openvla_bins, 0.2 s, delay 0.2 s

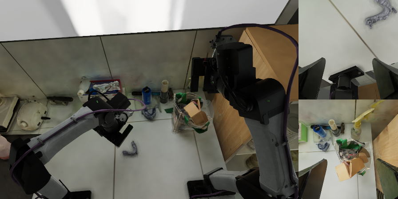R 190 -66 599, -4 -41 91, 100 -5 2, 87. L -168 172 791, 3 46 89, 83 49 -28, 87. Camera 893, -2 -55 -83

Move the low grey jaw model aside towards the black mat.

128 128 128 128 128 128 255 139 133 133 125 132 136 255
